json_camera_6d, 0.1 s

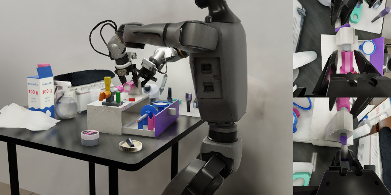R -46 -36 1354, -58 77 -27, -81 -55 19, 16. L -56 -45 1268, 26 78 56, 93 -5 -37, 38. Camera 340, 1 -98 -21
{"right": {"position": [-0.046, -0.036, 1.354], "rotation": [0.001, -0.327, -0.945, -0.812, -0.551, 0.189], "gripper": 0.016}, "left": {"position": [-0.056, -0.045, 1.268], "rotation": [0.260, -0.618, 0.742, 0.929, -0.051, -0.367], "gripper": 0.038}}

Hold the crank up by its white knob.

{"right": {"position": [-0.046, -0.036, 1.354], "rotation": [0.000, -0.328, -0.945, -0.813, -0.550, 0.190], "gripper": 0.013}, "left": {"position": [-0.056, -0.044, 1.266], "rotation": [0.248, -0.620, 0.744, 0.930, -0.062, -0.362], "gripper": 0.040}}
